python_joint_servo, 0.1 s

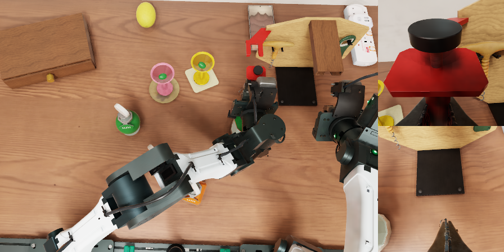R joints -23 72 46 -22 -17 -18, 337 -341 160, 71 2 -71, 2 -100 0, 0. L joints -60 137 88 39 -58 -6, 424 -173 139, 100 0 -8, -1 -100 -5, 16. Camera 47 -26 869, 32 1 -95, 3 -100 0
right.servo_j([-0.395, 1.255, 0.808, -0.392, -0.305, -0.310])
right.gripper.move(0.000)
left.servo_j([-1.050, 2.393, 1.544, 0.684, -1.020, -0.103])
left.gripper.move(0.016)

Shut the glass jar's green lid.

left.servo_j([-1.031, 2.415, 1.612, 0.687, -1.017, -0.108])
left.gripper.move(0.000)
